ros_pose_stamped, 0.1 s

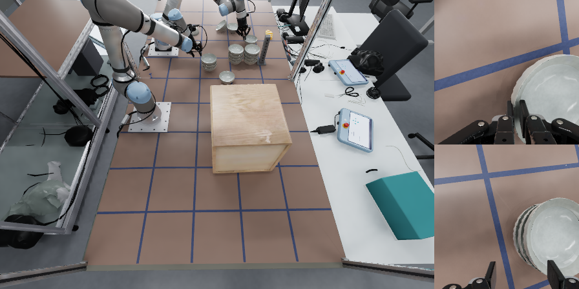R 299 93 132, 35 12 -93, 93 -20 32, 58. L 688 440 49, 28 -7 -96, 93 -23 29, 10. Camera 415 -1128 997, 2 48 -88, 100 -1 2
right_pose: {position: {x: 0.2993, y: 0.0932, z: 0.1321}, orientation: {x: 0.753, y: 0.630, z: 0.177, w: 0.067}}
right_gripper: {position: 0.0576}
left_pose: {position: {x: 0.6878, y: 0.4402, z: 0.0490}, orientation: {x: 0.780, y: 0.609, z: 0.089, w: 0.116}}
left_gripper: {position: 0.0102}

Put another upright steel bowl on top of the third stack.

right_pose: {position: {x: 0.2588, y: 0.0696, z: 0.1131}, orientation: {x: 0.824, y: 0.491, z: 0.283, w: -0.028}}
left_pose: {position: {x: 0.6834, y: 0.4369, z: 0.0987}, orientation: {x: 0.794, y: 0.591, z: 0.087, w: 0.116}}
left_gripper: {position: 0.0000}
